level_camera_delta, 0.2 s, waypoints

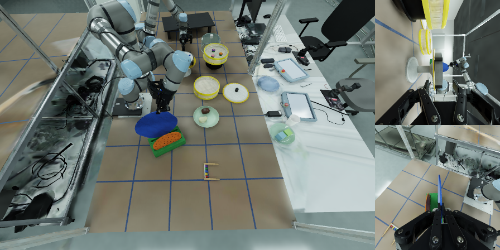R -162 651 450, -45 86 -22, -45 -1 89, 6. L -46 852 1302, 2 0 -100, 0 -100 0, 67. Camera 998, -1 87 49, 100 1 0

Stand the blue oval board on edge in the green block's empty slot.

R501512500501500500494 L500500500500500500499
